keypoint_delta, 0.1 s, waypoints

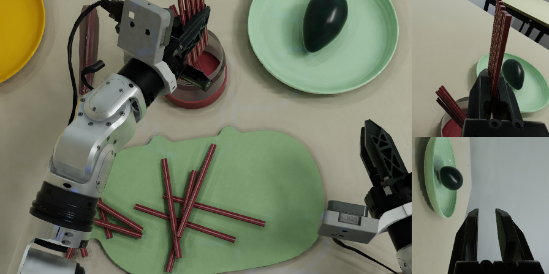R 167 722 280, -32 1 95, 0 -100 1, 18. L -17 697 419, 57 12 81, 82 -17 -55, 3. Camera 833, -2 93 36, 100 2 0

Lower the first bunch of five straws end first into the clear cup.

R499500500500503500500494500 L500517496496501502503500497
